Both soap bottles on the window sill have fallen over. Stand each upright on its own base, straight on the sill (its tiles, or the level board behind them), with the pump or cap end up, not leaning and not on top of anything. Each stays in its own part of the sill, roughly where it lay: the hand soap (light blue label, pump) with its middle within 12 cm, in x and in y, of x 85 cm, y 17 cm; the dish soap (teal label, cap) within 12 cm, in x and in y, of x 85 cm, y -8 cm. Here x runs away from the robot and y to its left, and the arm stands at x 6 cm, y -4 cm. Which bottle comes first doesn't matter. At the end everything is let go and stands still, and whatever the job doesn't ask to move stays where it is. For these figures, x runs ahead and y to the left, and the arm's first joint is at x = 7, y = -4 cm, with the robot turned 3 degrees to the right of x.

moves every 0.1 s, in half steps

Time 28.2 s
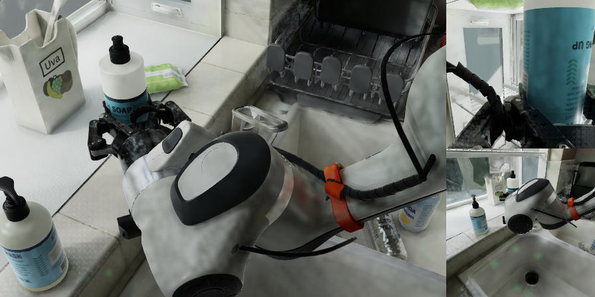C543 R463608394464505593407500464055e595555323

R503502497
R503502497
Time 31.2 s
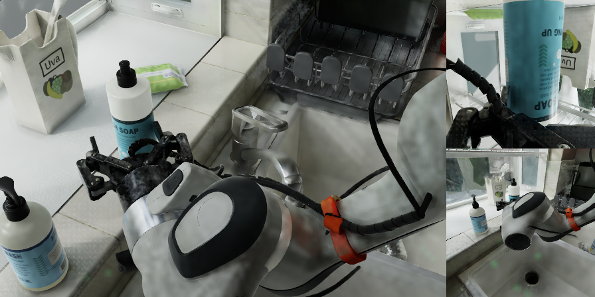C543 R462615385463502593407499463087e593557321

R559442435493502494500
R557446443494502492500
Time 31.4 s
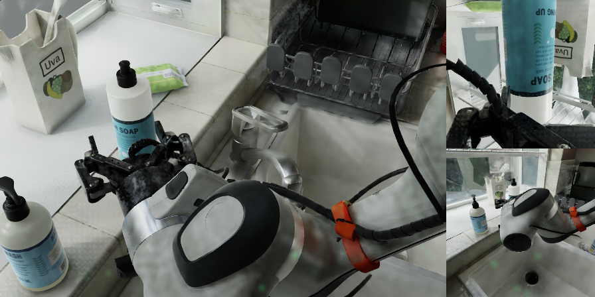C543 R464609379463502593407497463087e596554319

R550468468494502490500
R543488487494502490500
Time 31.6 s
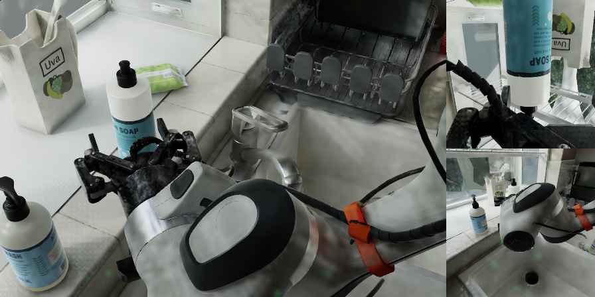C543 R466605376463502593407497463087e599552319

R537504500494504490500
R533510501494504490500
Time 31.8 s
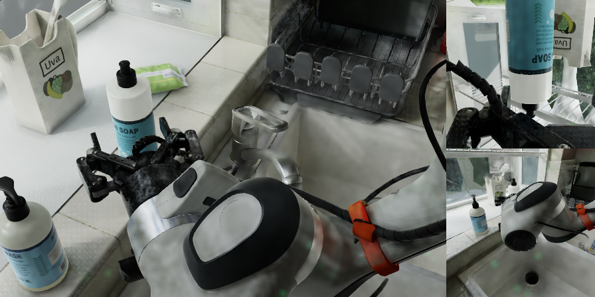C543 R466605376463502593407497463087e599552319

R531508502496504491500
R529506501496502491500
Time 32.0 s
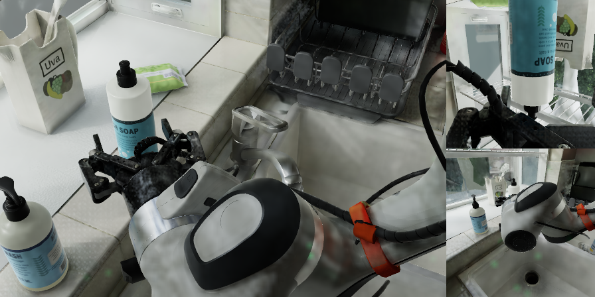C543 R467606376464503593407498464087e600551319

R525502500496502493500
R519498499
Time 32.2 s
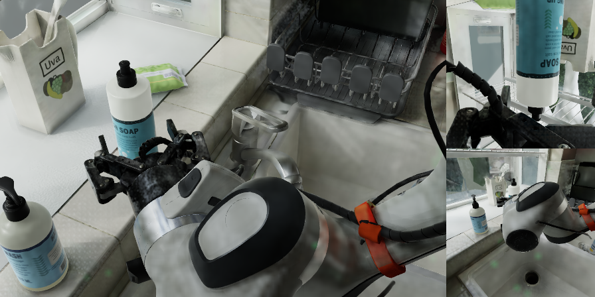C543 R469607376464505593407499464087e601551319

R511498497
R503500497
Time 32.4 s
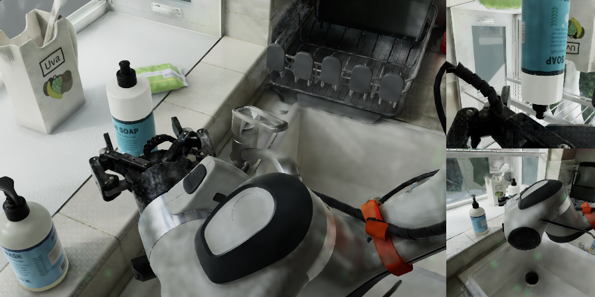C543 R470606376465505593406500465087e602550319

R497504497
R494506498
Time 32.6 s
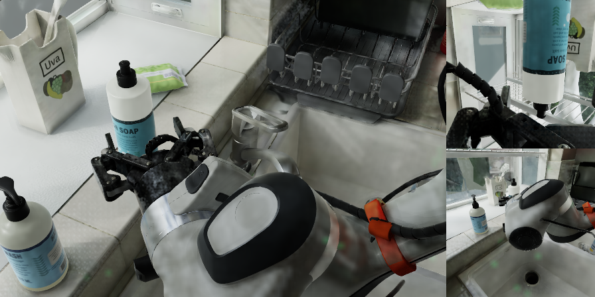C543 R471606376465506593406500465087e602550319

R492504498
R494504500
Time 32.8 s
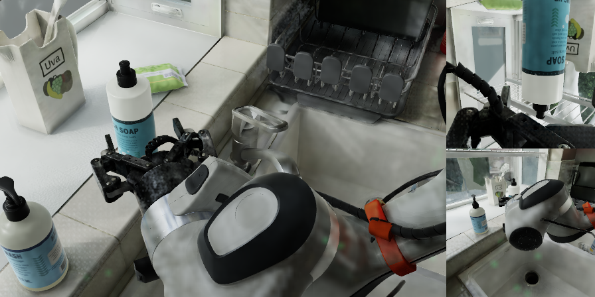C543 R471606376464506593407500464087e602550319

R494502500
R496502501
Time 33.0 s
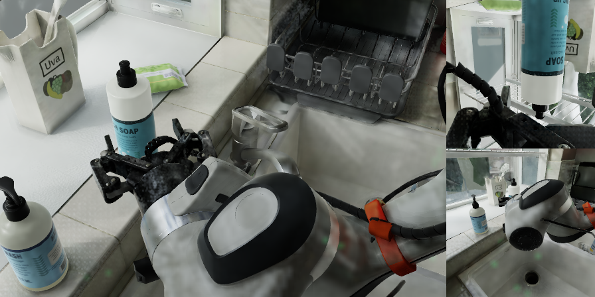C543 R470606376464506593407500464087e602550319

R496500501
R496500501
R495500503
R495500503
R496500501
R496500501
R496500501
R495500503
R495500503
R496500501
R496502501
R498502501
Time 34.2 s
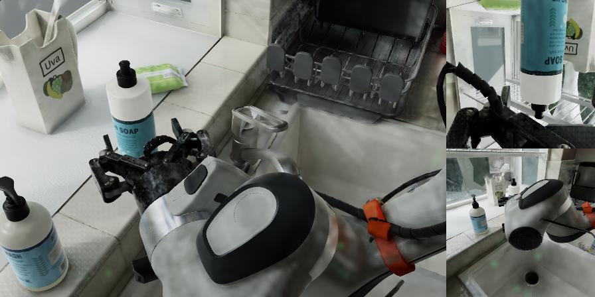C543 R470606376464506593407500464087e602550319

hold
hold
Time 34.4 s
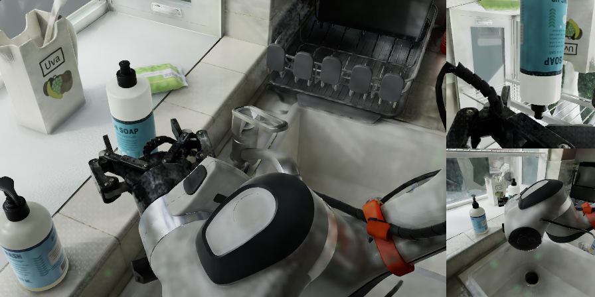C543 R470606376464506593407500464087e602550319

done
